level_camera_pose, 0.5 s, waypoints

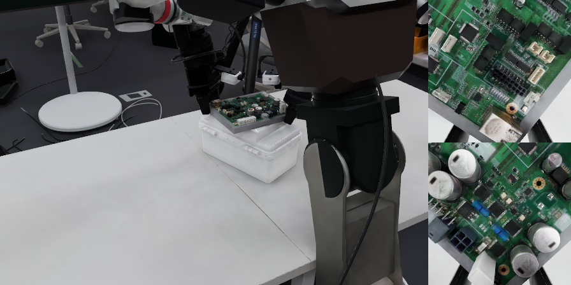R 204 545 1050, -25 97 5, 30 3 95, 54. L -10 543 1098, 23 96 -13, -42 -2 -91, 54. Camera 691, 0 52 86, 100 0 0
R551636513475597505530503595054 L497636524523596487458498409054

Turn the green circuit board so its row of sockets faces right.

R550631513474596506529502596044 L499631524524596486458498409042
